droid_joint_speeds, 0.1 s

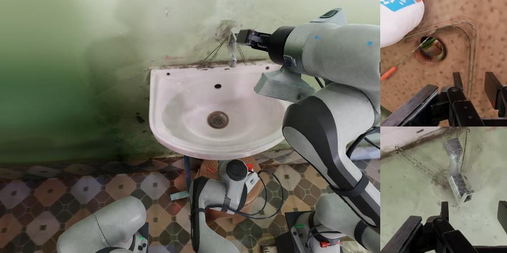R joints -4 -48 34 -109 16 124 40, 330 -18 1072, 76 29 -58, -5 92 39, 55. L joints 28 -69 -104 -140 -83 131 -63, 235 -35 391, 27 -4 -96, -68 70 -22, 30. Camera -156 178 1511, 51 -7 -86, -8 -100 4

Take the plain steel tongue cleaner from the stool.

[0.00, 0.00, 0.00, 0.00, 0.00, 0.00, 0.00, 0.37, 0.00, 0.01, 0.00, 0.00, 0.01, 0.01, -0.01, 0.66]
